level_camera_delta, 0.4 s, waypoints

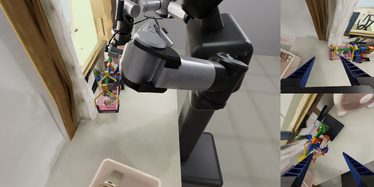R -116 556 880, -25 97 -3, 76 22 61, 103. L -119 491 575, -70 71 -2, -5 -2 100, 90. Camera 828, 1 71 70, 100 -1 0

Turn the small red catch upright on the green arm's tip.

R500500500500500500501 L502494501500499501513
